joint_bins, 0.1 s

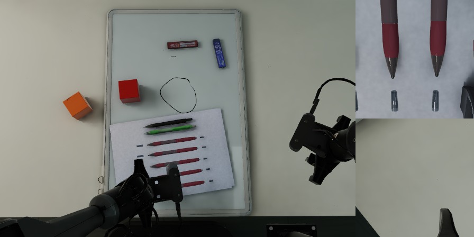R joints -11 84 -42 -1 51 -70, 217 -352 125, 0 -1 -100, 85 -53 1, 39. L joints -58 109 -46 -2 29 25, 141 56 33, 1 0 -100, -99 -11 -1, 4. Camera 164 -17 865, 19 -2 -98, -4 -100 1

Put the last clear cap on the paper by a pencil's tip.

128 128 128 128 128 128 103 128 128 128 128 128 128 42
